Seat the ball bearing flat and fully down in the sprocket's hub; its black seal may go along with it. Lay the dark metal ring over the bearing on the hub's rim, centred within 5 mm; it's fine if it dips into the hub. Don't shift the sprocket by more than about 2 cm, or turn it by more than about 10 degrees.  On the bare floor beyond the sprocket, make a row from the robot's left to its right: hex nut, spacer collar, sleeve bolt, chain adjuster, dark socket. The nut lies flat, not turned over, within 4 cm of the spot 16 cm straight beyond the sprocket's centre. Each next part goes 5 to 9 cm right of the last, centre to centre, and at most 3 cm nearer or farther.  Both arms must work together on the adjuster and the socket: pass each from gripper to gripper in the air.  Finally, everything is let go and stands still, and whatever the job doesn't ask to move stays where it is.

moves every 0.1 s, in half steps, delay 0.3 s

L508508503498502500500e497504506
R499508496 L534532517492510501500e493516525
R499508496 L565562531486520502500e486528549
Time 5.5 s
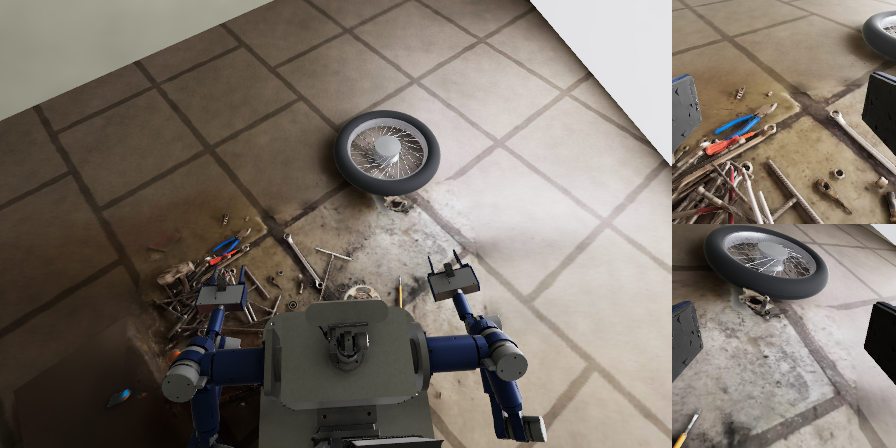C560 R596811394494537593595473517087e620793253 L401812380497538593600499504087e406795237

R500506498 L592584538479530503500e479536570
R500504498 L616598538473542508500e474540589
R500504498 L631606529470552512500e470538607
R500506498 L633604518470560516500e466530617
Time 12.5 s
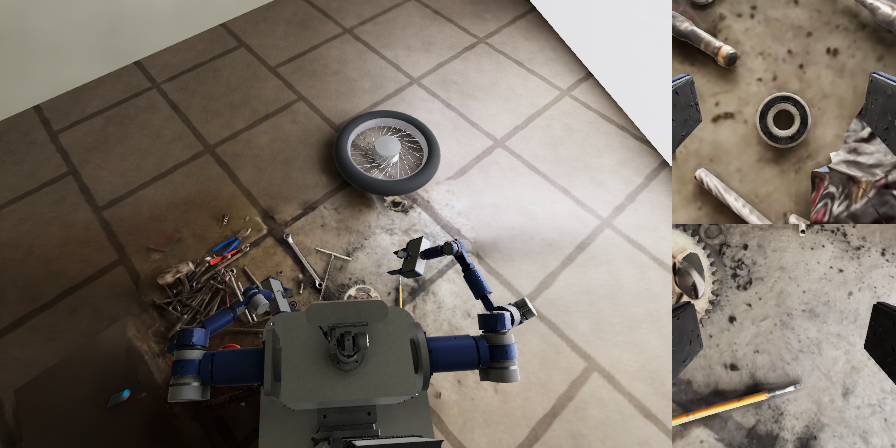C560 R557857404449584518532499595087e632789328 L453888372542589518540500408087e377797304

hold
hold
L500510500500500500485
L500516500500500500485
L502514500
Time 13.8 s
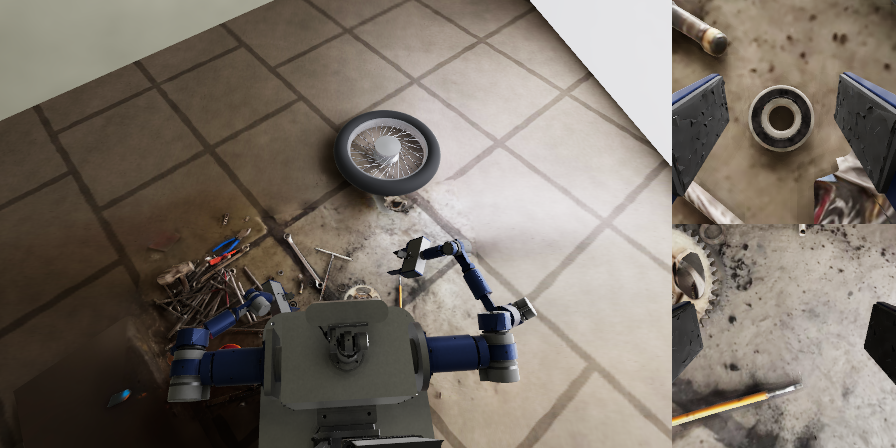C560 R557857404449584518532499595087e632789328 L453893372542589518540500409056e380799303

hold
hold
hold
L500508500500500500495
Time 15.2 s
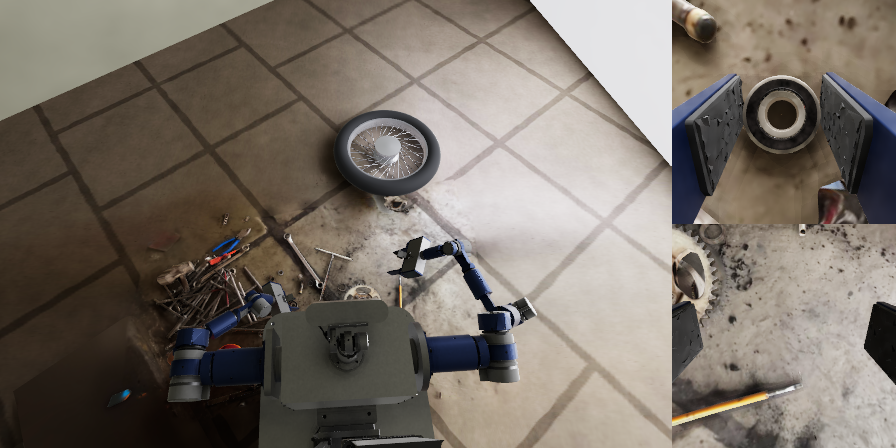C560 R557857404449584518532499595087e632789328 L452897371541589518540500408039e381800303

L530446500500508498490
L554450501501516496490
L568450501501518494490
L576448502501520494490e541508524
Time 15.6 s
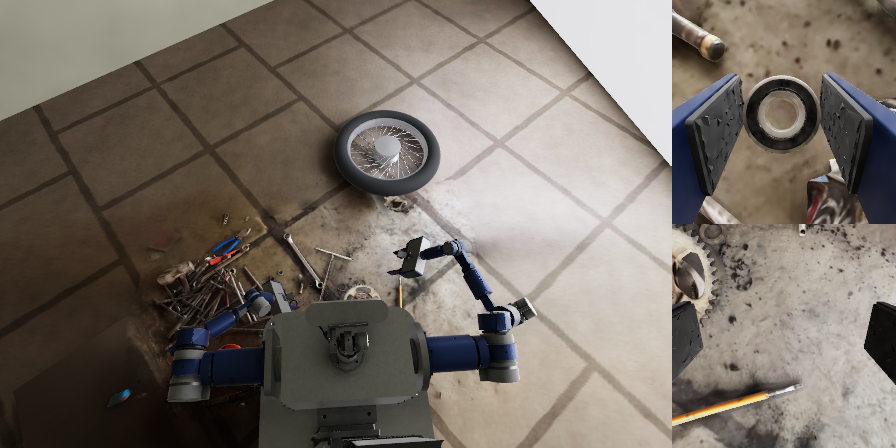C560 R557857404449584518532499595087e632789328 L454890371542589517539500408039e380799303

L578448502501520494490e549510525
L580448503501518494490
L578450502501520496490
L578450502501520494490
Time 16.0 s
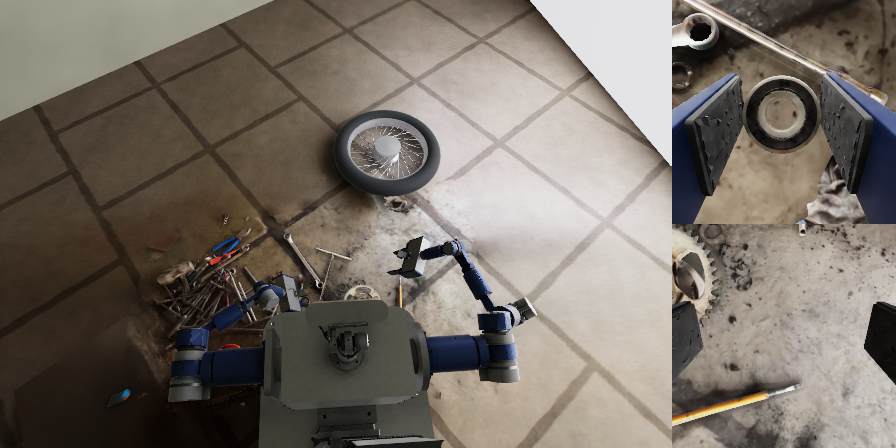C560 R557857404449584518532499595087e632789328 L469879371547587512526499403039e385799309

L578448504501520494490e561502526
L578448502501520494490e570502523
L581448501501518494490
L578450502501518496490
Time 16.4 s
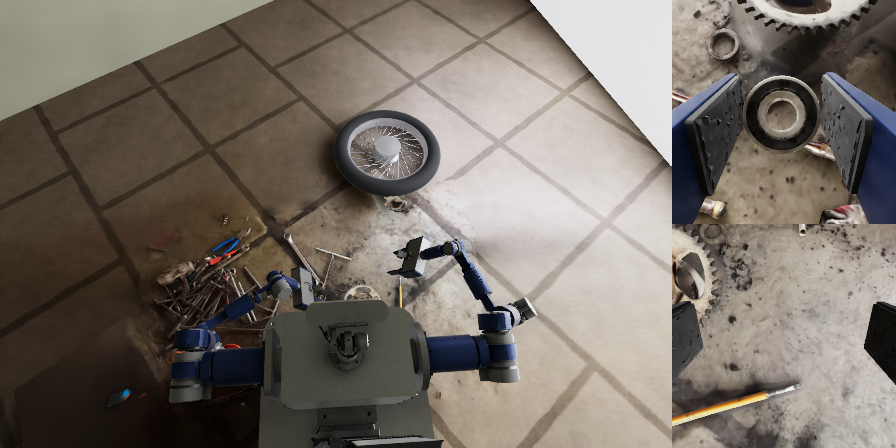C560 R557857404449584518532499595087e632789328 L486868371552585505511499401039e395798317

L572450503501518494490
L566454503501518494490e564488521
L544472502500510498490e552498503
L524484499500504498490
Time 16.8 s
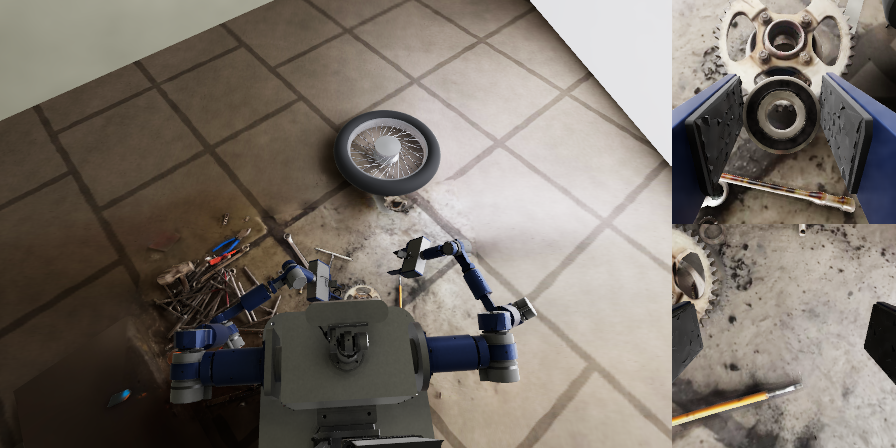C560 R557857404449584518532499595087e632789328 L503857372556583497496499400039e408797324

L508494499
hold
hold
hold
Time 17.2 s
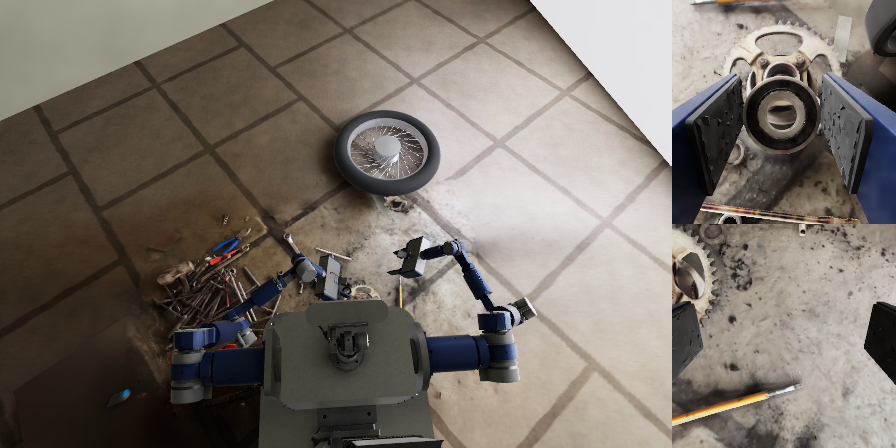C560 R557857404449584518532499595087e632789328 L511852372557582493489500401039e416795327

L509504495500502498490e502498502
L533518482497506494490e507494509
L559532469493510489490e516488516
L569544467494510485490e521482521
L566554474494506485490e525480525
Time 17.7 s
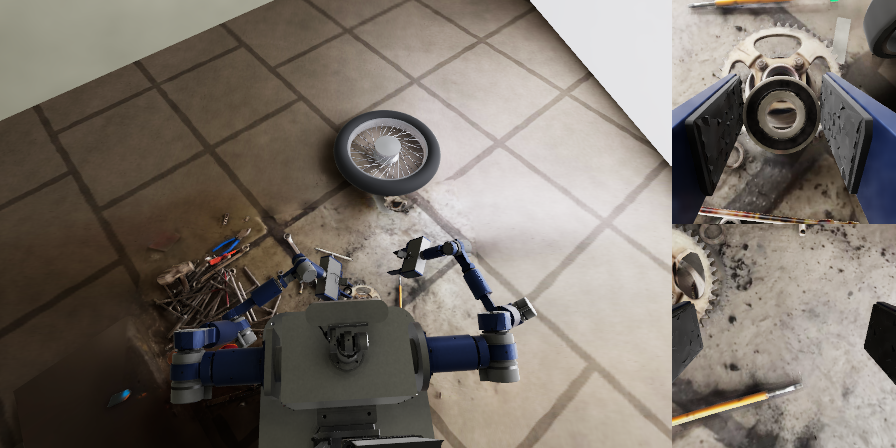C560 R557857404449584518532499595087e632789328 L513853371558581492488499401039e417795327

L552562489495500489490e527476526
L535562509501494492490e525476525
L517556524504490497490e521478521
L502546531504488499490e516484514
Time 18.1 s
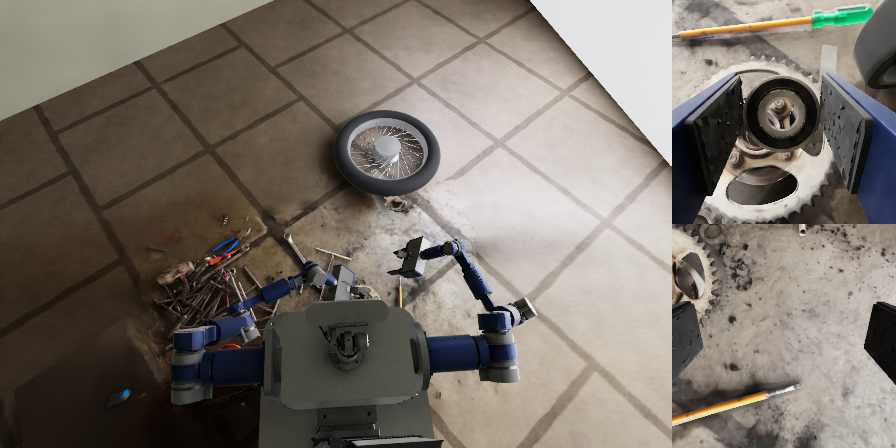C560 R557857404449584518532499595087e632789328 L526864364565575485482496402039e421791332

L497528522504492501490e509490509
L499510510e503496504
hold
hold
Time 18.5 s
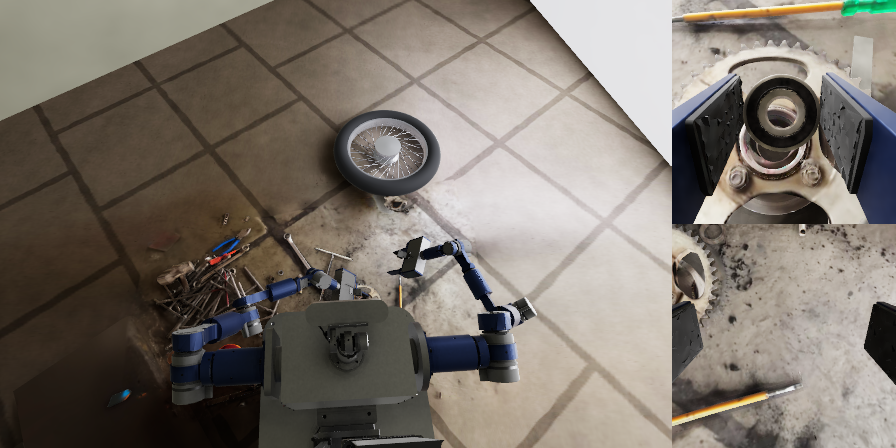C560 R557857404449584518532499595087e632789328 L529876368567573491488499401039e425787336

hold
hold
L498504500
L496508499
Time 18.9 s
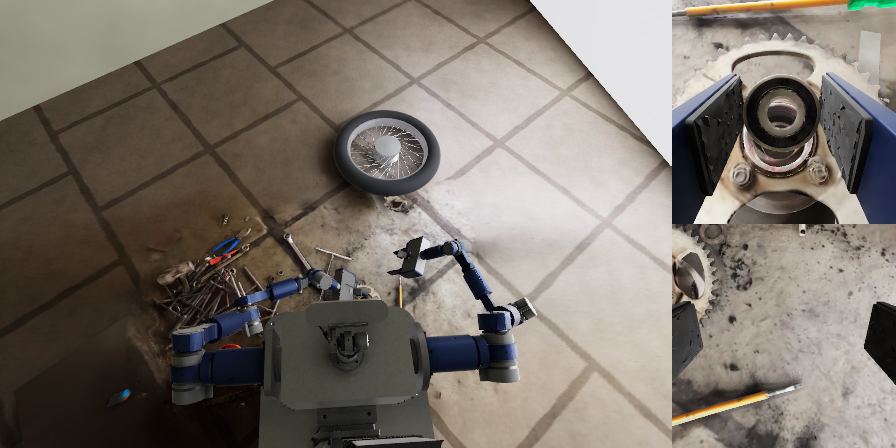C560 R557857404449584518532499595087e632789328 L529876369567574492488500401039e426787336

L496508499
L498506500e509518477
L498508500e514520472
L499512496
L500506498
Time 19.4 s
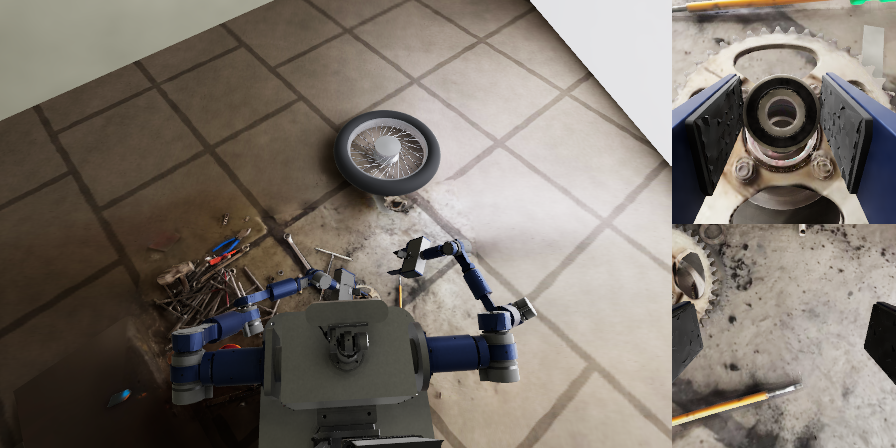C560 R557857404449584518532499595087e632789328 L528877370567574492489500401039e427787336

L502500498
L504500501499500504490e515510482
Le515510482
L503500496
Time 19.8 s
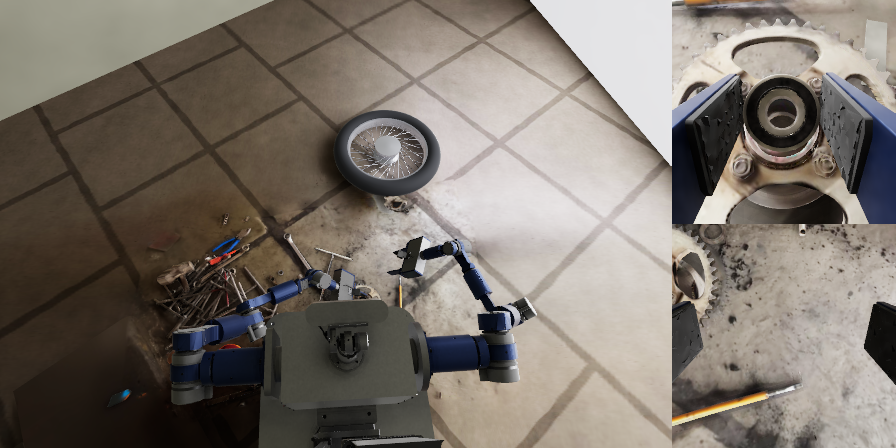C560 R557857404449584518532499595087e632789328 L528879370567574492488500401039e429789332

hold
hold
hold
L498504500
